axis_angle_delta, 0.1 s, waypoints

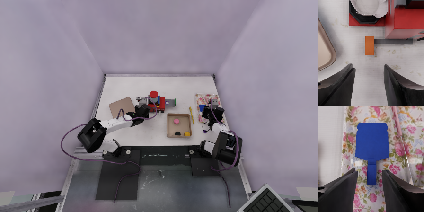R 303 -374 65, 84 -5 -54, -6 -100 -1, 35. L 284 132 78, 76 0 -65, -1 -100 -1, 45. Camera -164 14 945, 51 -1 -86, 0 -100 1

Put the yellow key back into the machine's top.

right position: -0.1 1.5 2.1; rotation: 0.03 1.00 0.08 10.8; gripper: 3.6
left position: 0.0 0.0 0.0; rotation: -0.69 -0.41 -0.59 0.6; gripper: 4.5
